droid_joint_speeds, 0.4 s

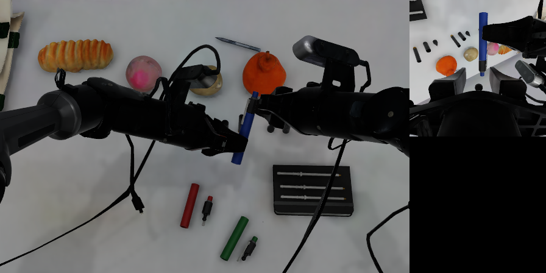R joints 22 93 -52 48 21 -11, 342 -80 227, 46 50 -73, -7 84 53, 38. L joints -26 116 -65 -82 47 72, 315 -23 173, 2 -83 -56, 59 46 -66, 14. Camera -1 6 841, 44 2 -90, 0 -100 -3

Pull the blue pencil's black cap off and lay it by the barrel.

[0.00, 0.00, 0.00, 0.04, 0.00, -0.03, 0.60, 0.00, 0.00, 0.00, 0.02, 0.00, 0.00, 1.00]
